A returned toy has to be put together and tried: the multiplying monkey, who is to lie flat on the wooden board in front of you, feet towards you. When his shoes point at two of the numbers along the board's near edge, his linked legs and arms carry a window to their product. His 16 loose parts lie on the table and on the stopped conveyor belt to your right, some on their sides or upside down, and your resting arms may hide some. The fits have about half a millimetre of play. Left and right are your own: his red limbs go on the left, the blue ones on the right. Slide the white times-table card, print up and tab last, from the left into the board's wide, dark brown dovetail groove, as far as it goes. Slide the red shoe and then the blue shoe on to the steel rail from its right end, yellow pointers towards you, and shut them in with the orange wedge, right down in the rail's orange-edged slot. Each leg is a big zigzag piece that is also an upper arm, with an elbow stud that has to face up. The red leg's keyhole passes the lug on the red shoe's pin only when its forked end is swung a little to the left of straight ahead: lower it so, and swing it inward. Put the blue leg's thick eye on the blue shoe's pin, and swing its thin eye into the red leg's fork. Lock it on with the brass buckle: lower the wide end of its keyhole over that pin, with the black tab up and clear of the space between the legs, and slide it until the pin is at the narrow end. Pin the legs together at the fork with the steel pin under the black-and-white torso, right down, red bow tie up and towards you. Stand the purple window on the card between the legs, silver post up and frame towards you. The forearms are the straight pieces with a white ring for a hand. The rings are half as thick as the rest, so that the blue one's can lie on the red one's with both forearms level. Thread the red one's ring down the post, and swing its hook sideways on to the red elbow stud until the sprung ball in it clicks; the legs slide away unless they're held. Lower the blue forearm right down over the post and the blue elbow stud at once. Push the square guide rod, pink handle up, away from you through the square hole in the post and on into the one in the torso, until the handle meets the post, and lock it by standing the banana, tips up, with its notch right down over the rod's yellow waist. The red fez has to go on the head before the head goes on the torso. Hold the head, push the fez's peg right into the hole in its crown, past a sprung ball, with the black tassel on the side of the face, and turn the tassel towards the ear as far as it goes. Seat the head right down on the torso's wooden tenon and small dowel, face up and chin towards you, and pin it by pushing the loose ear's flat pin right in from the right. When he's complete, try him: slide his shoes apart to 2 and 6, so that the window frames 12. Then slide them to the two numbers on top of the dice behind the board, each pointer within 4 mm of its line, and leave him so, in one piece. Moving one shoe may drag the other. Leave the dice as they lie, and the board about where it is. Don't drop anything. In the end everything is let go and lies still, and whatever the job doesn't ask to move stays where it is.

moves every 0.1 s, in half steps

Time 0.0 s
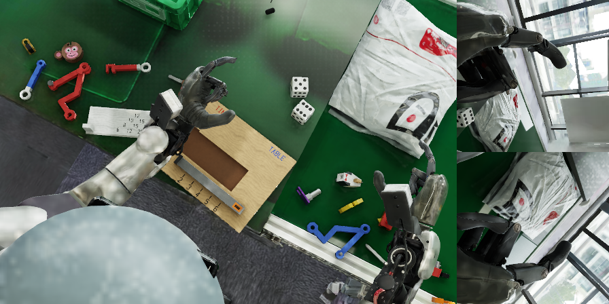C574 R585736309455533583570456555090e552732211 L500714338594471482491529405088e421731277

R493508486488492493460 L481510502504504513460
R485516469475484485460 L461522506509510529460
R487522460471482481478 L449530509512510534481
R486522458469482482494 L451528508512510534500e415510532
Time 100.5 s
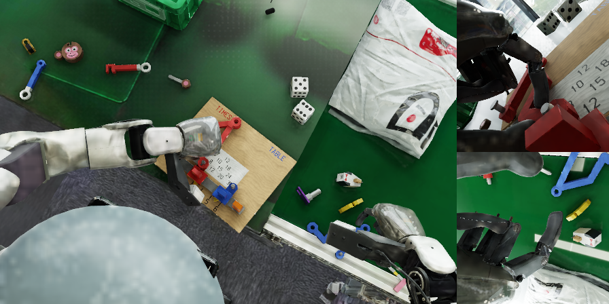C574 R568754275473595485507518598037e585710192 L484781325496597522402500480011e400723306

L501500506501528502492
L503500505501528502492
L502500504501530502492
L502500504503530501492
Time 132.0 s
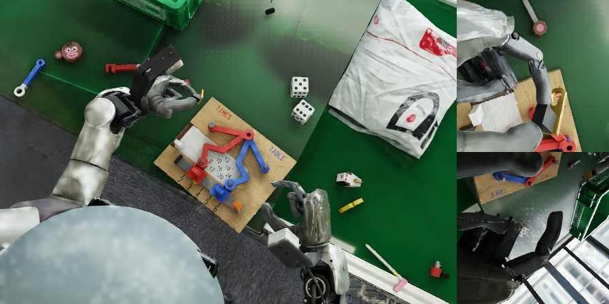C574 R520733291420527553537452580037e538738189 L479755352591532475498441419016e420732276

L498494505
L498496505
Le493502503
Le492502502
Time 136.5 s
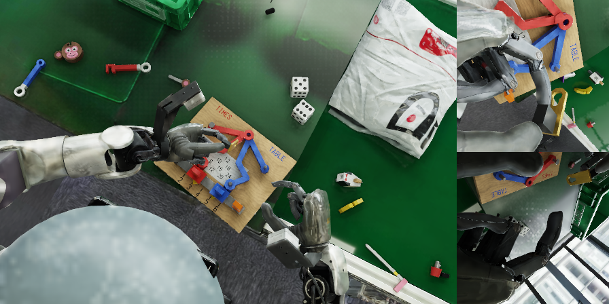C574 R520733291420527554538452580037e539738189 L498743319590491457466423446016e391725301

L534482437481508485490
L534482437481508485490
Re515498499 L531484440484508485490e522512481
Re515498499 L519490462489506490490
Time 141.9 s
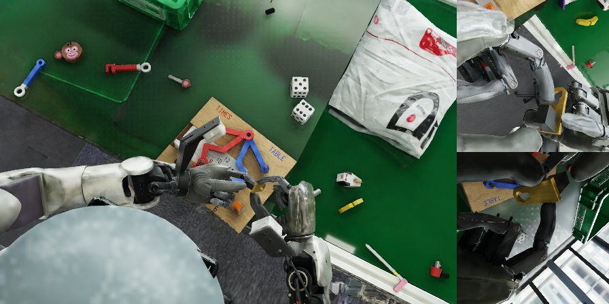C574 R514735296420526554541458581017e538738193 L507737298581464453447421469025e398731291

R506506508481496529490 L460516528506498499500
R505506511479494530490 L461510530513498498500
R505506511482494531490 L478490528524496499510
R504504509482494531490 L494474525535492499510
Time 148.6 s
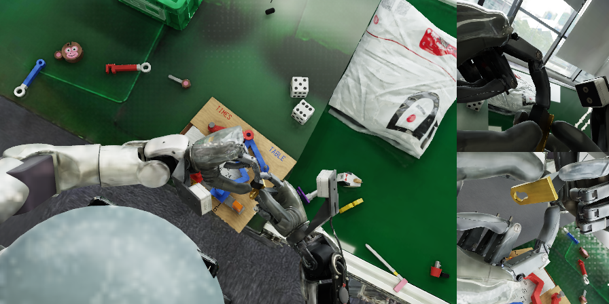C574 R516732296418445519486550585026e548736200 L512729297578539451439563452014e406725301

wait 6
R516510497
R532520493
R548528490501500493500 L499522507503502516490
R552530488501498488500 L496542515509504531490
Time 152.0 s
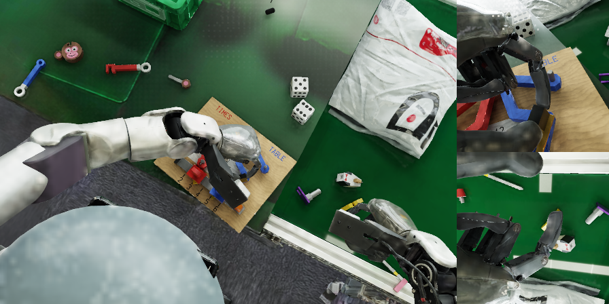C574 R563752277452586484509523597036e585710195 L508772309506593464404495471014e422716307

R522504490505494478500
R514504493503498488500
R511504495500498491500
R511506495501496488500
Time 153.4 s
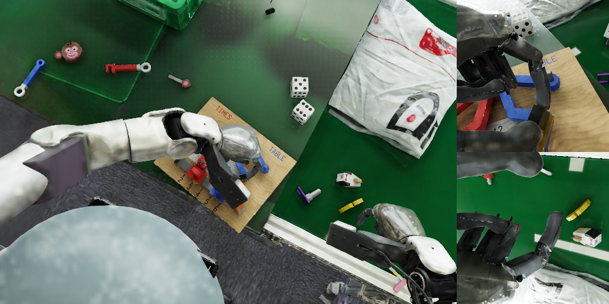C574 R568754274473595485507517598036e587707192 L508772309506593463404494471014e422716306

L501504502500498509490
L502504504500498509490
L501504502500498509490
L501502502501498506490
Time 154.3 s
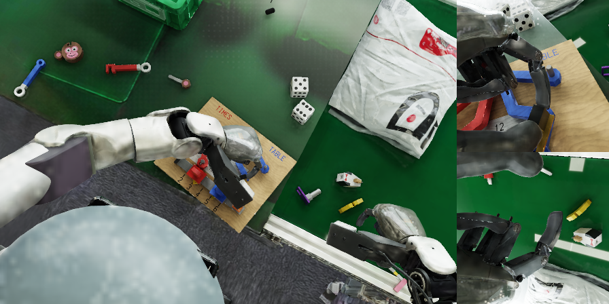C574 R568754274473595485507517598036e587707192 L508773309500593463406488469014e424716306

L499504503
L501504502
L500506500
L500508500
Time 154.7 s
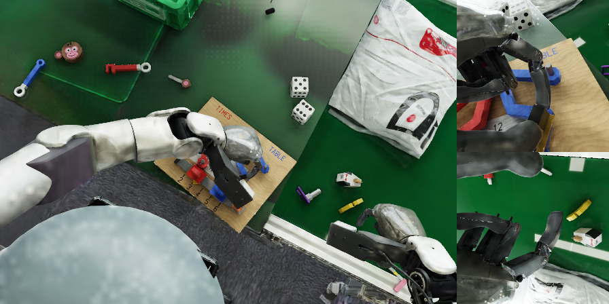C574 R569754274473595485507518598036e587707192 L508774309501593463405488470014e425715306

L499508503
L499508503
L499508503
L499508503
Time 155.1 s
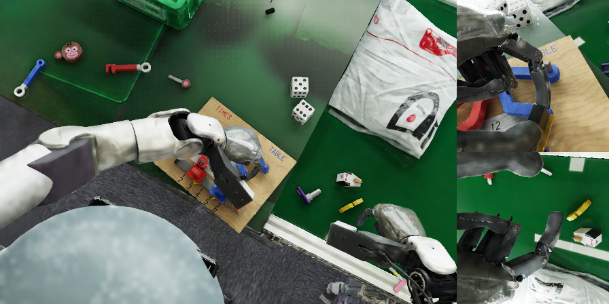C574 R569754274473595485507518598036e587707192 L508775310500593463405488470014e426716305

L499504503
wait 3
L500502500
hold
hold
L497502499
hold
L496502500
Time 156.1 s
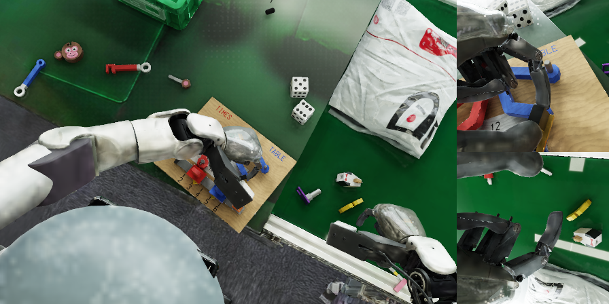C574 R569754274473595485507518598036e587707192 L508775310501593463405489470014e426716305

L493500499
L493500499
L493500499
L495500498
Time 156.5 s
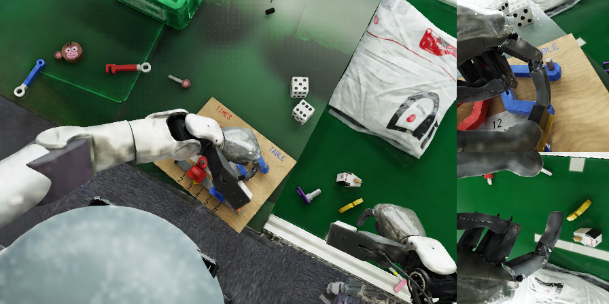C574 R569754274473595485507518598036e587707192 L507775309501593463405489470014e424716306

L495500498
L496500500
L494500501
L493500499
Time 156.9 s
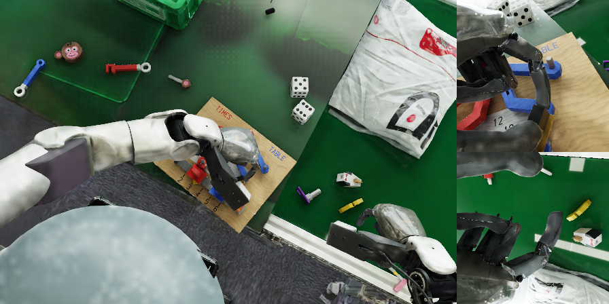C574 R569754274473595485507518598037e587707192 L507775309501593463405489470014e423716306

L493500499
L496500500
hold
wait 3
L498500501500500500520
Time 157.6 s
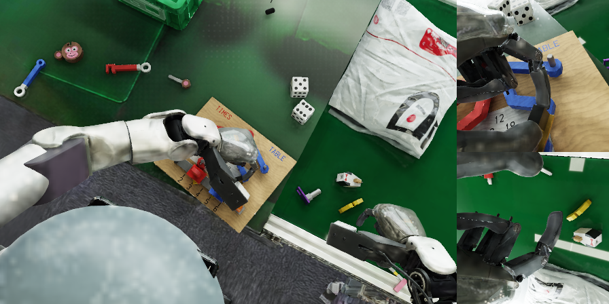C574 R569754274473595485507518598037e587707192 L506775309501593463405488470015e422717306

L498500501500500500520
L500500500500500500512
hold
hold
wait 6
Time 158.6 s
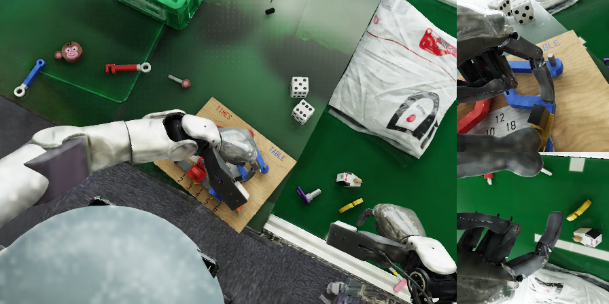C574 R569754274473595485507518598037e587707192 L506775309500593463405488470025e422717306

R502522521503500488536 L499486503
R503542543505500478536 L501474506
R495540549506500480517 L501472511
R496540551507500479500 L485470519501498502515
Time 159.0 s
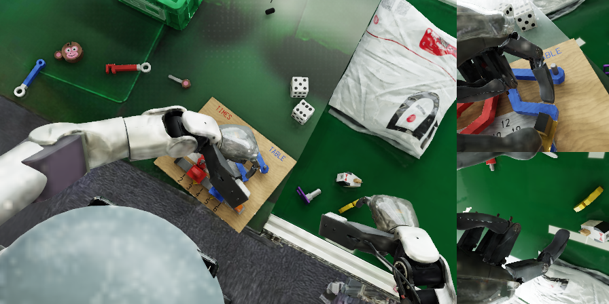C574 R570762281488599488510514599069e584711198 L506771310500593463405488470029e420716308

R497544555506500475500 L469466524501496502515
R495540549505500478500 L468468526503496501508
R494538552507500479500 L456474528501494502500
R497544553507500477500 L444474531501492502500
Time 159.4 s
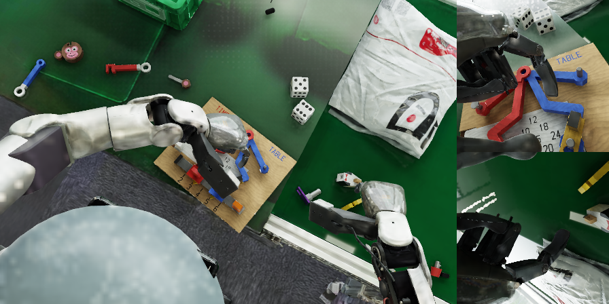C574 R572771291507599491513508599069e579715207 L499764314501593464407488466037e412715312

R493542550506500480500 L439478534502492504500
R494540552506500480500 L441480533502492504500
R495544554507500477500 L439478534502492504500
R492540553507500477500 L438478532502492504500
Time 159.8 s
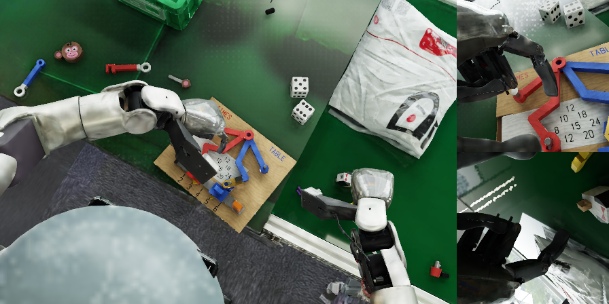C574 R573781301524597495515502599069e572718217 L487758321501594465409486461037e400714315

R491542551505500478500 L439480534501492502500
R495542554507500477500 L436482533501492502500
R492540553505500478500 L438484532502494504500
R487520533504500489500 L438486532502494504500
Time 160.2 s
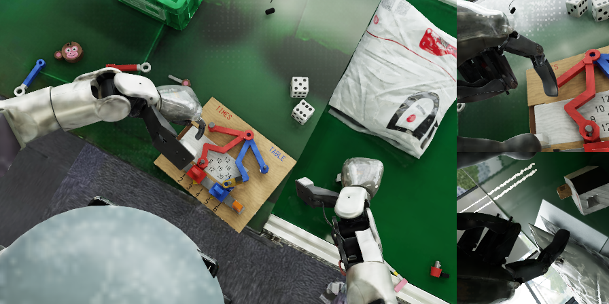C574 R573789310540592497515496599069e562719228 L475754327502594466411486457037e388712316

R485502516 L435486536502492504500
R497500504 L436488533502492504500
L436490533502492504500e445470506
R495498503 L433490532502492504500e445468506
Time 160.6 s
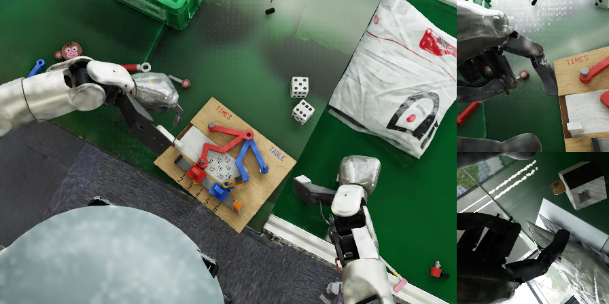C574 R573789310540592498515496599069e560719230 L463752334502594466414484452037e378707317

R495498503 L435490536504492503500
L439492534502492504500
L436496533502492504500
L441496531502492504500
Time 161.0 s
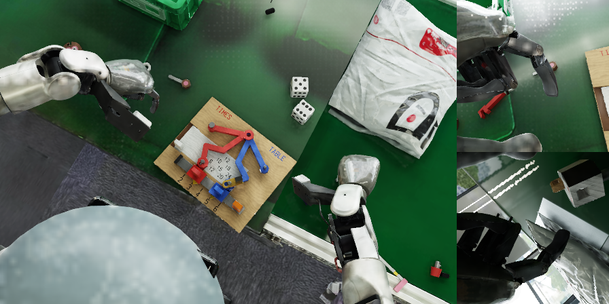C574 R572789311540592498515495599069e560719230 L450750341502595468417484447037e369702317

L460498519
L469498515
L469498515500496500500
L467498518501494502500
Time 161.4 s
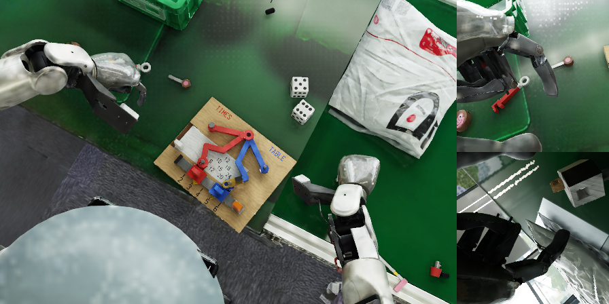C574 R572789311540592498515495599069e560719230 L445749344502595469418483445037e365700316

L473498513
L479498512
L483500511501498502500
L486500509
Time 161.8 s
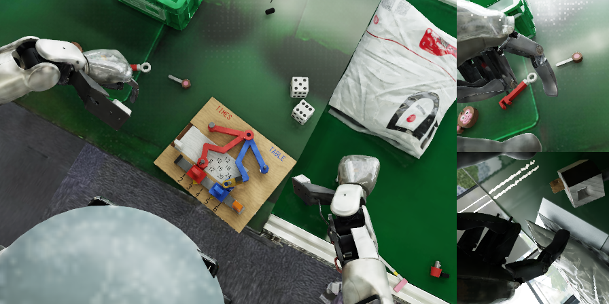C574 R572789311540592498515495599069e560719230 L440749346502595468419483444037e363698316

L488500508
L486498509501498502500
L486498507
L487498506500496500500
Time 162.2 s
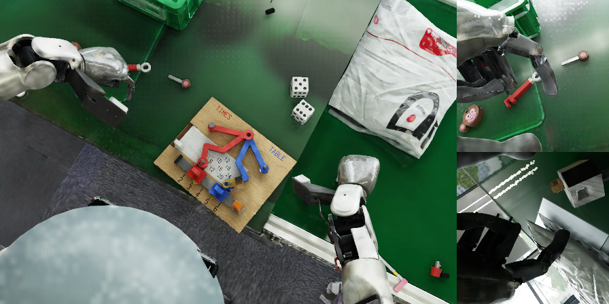C574 R572789311540592498515495599069e560719230 L438749347501595469420482443037e362698316

L493500503
L496502502
hold
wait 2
R503512501498500501495
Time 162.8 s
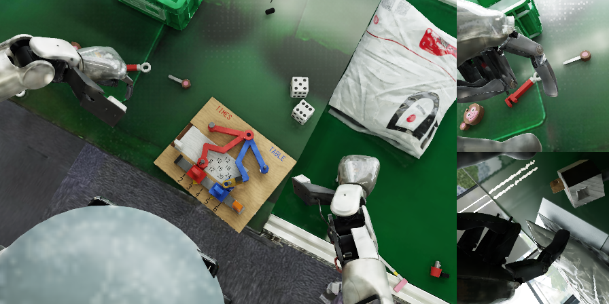C574 R572789311540592498515495599069e560719230 L438749347502595469420483442037e361697315

R503520501499500503495
R504518503
R504514503501498502500
R501508502
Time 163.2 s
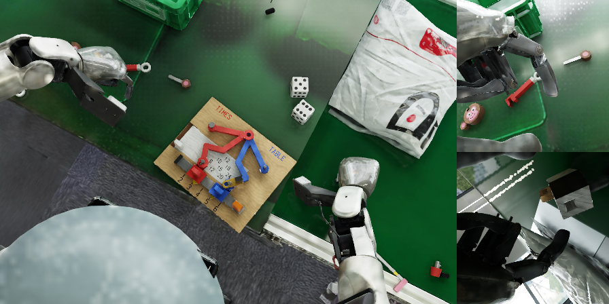C574 R573794310538592499515496599069e557719233 L438749347502595469421482442037e361697315

R501506502
R504508503
R504508503
R502506504
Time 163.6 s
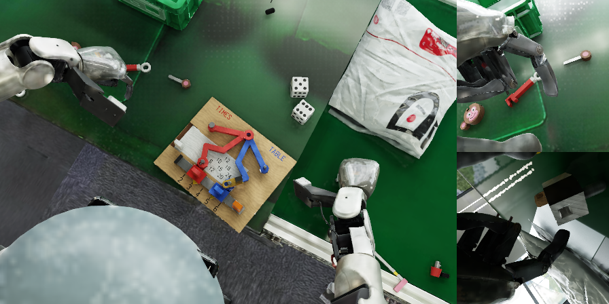C574 R574796310538593499515496599069e555719234 L438749347502595469420482442037e361697315

R502506504
R502504504500500500460
R499500503500500500460
R499498503500498500461
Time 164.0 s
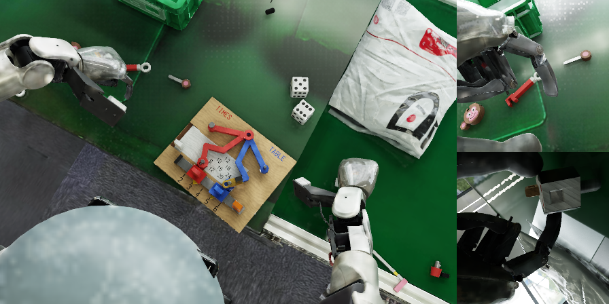C574 R573796311538593499515495599034e552719236 L438749347502595469420482442037e361697315

R503498501500500500471
R504498500499500498471
R504498500499500498471
R503498501
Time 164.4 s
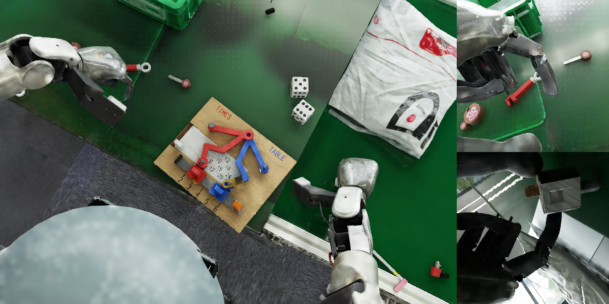C574 R573796311538592499514496599034e554719235 L438749347502595469420482442037e361697315

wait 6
R500474500
R500448500
R501438466494490501490
R495436436485482501490
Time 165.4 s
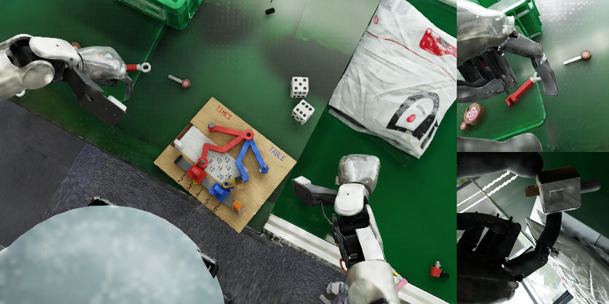C574 R571785308538592497509499600034e565718227 L438749347502595469420482442037e361697315

R498452423482480500490
R498468428485480501490
R495476434485480501490
R492496433483480502490
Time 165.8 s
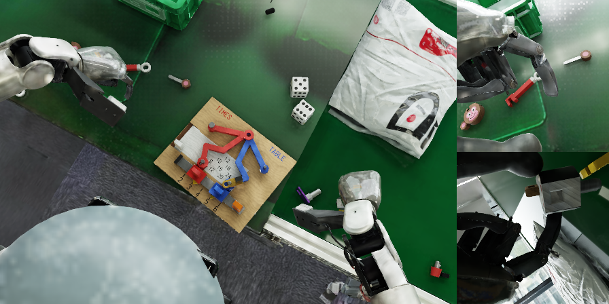C574 R570778296539592493495510599034e576714216 L438749347502595469420482442037e361697315

R489512432483478502490e518498458
R492516437485480501490e510504462
R489532441485484501490
R490538447487486500490
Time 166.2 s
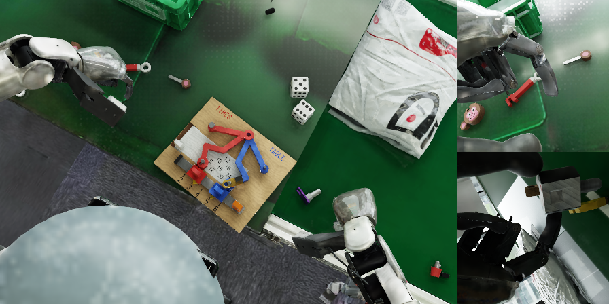C574 R568782282540591488480522596034e579714208 L438749347502595469420482442037e361697315

R487534455487486502490
R492526464490488503490
R494522474494492501490e491514482
R498522481e486520485
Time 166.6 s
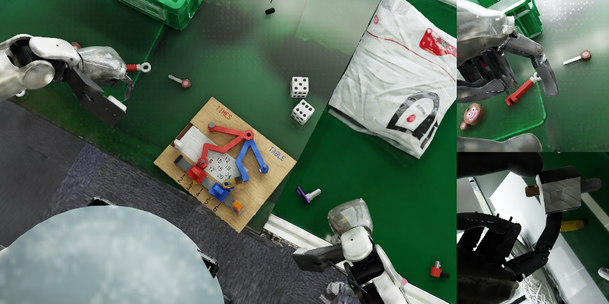C574 R567787276542590486473527592034e579715206 L438749347502595469420482442037e361697315

R491526486
R491522491497498504490
R493516495
R494516496
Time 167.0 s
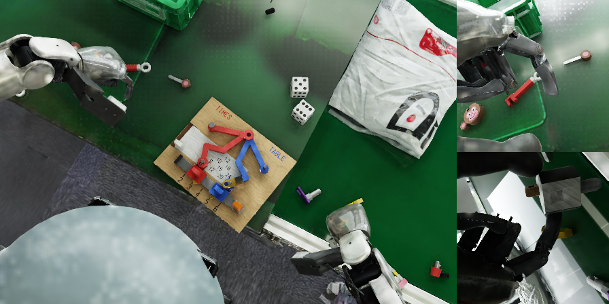C574 R567791275541590485472528592034e578717205 L438749347502595469420482442037e361697315

R494516496498498501490
R493514495
R494512496
R495508498
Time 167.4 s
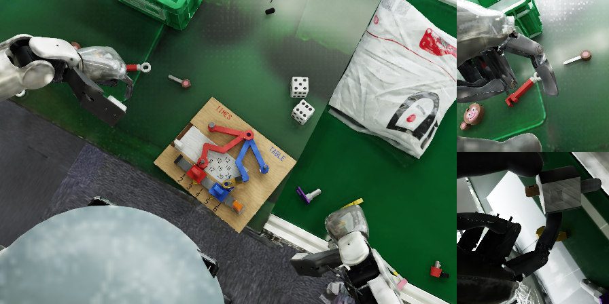C574 R567793274541590485472528592034e577717205 L438749347502595469420482442037e361697315

R493504499
R493504499
R495504498
R495502498
R496502500
R496502500
hold
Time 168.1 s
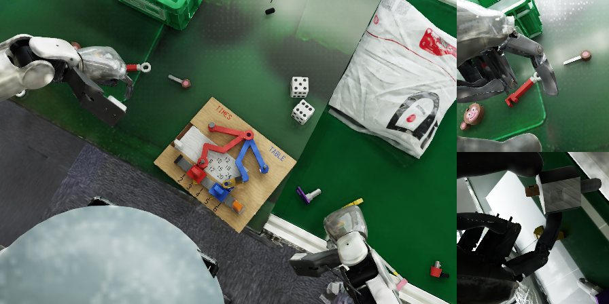C574 R566793274541590485471528592034e577718206 L438749347502595469420482442037e361697315

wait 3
R500504500
R500508500
R499508498
R499508498
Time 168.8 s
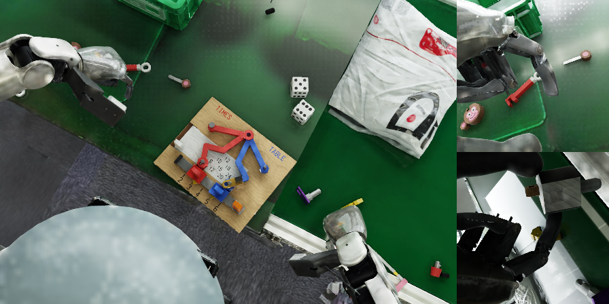C574 R566795274541590485471528592034e576718206 L438749347502595469420482442038e361697315

R499510498
R499510498
R500506500
hold
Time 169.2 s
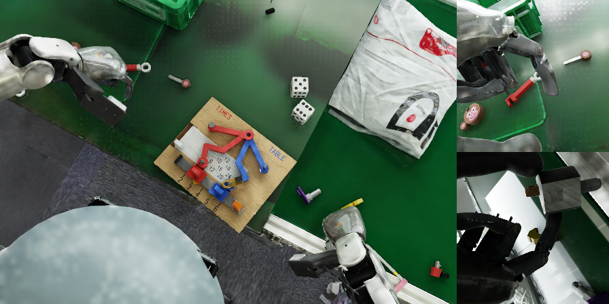C574 R566796274541590485471528592034e576719206 L438749347502595469420482442038e361697315

hold
hold
R500500500500498500517
R500500500500498500517
R502500499500500500513
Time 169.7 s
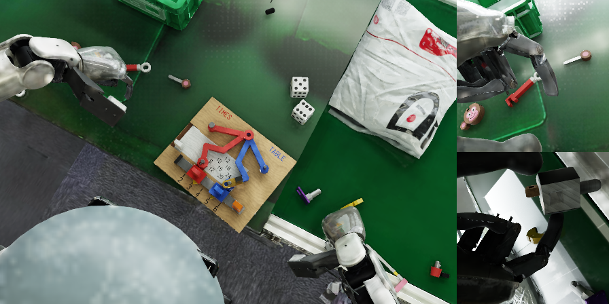C574 R565796274541590485471528591040e576719206 L438749347502595469420482442038e361697315

R502498499500500500505
hold
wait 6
R495482504
R490464507
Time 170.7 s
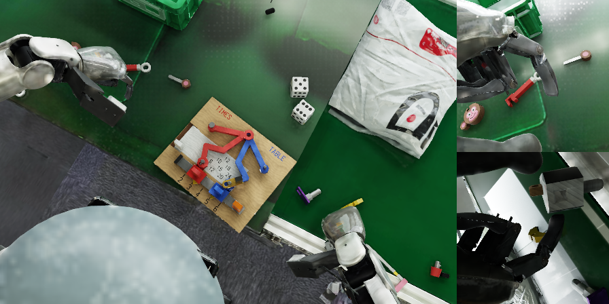C574 R565794274540590484471529591042e576718205 L438749347502595469420482442038e361697315

R494458510503512507531
R498460505504524513531
R503478496503530516516
R503494492504532518500
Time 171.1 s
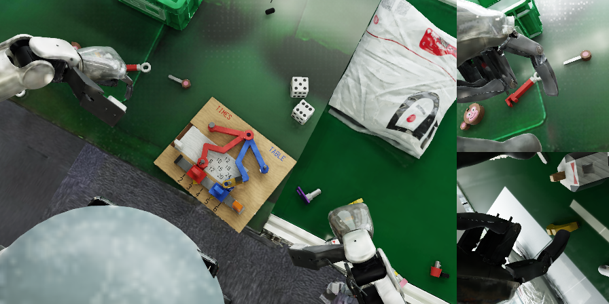C574 R565786275528594482485523596070e577718203 L438749347502595469420482442038e361697315

R504502489504532518500
R502504490504532518500
R503504492502532519500
R503504492502532519500
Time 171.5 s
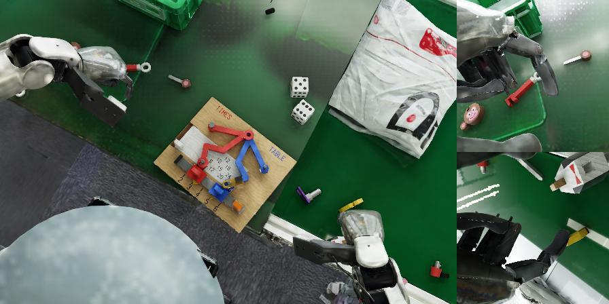C574 R566786275510597480505519598070e576720198 L438749347502595469420482442038e361697315

R501506493504532518500e477522476
R498506492505532520500e474524475
R495508489503532521500
R497508490503532521500
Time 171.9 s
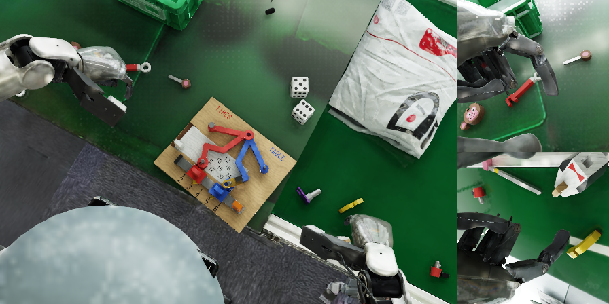C574 R567786274493598484526518595070e572724193 L438749347502595469420482442038e361697315

R498506492503532521500
R499506494502534519500
R499506494504534518500
R497506493505532520500
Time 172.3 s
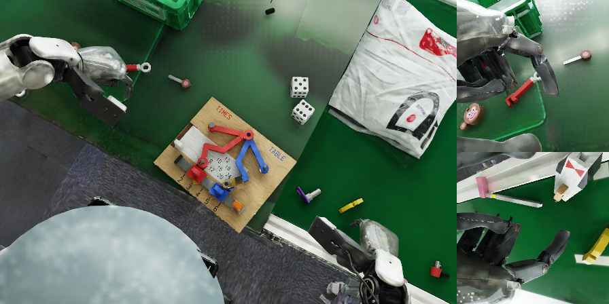C574 R569786273476597491546519587070e568726190 L438749347502595469420482442038e361697315

R498508492503532521500
R499506494505532520500
R498506492505532520500
R498508492502532519500e455524486
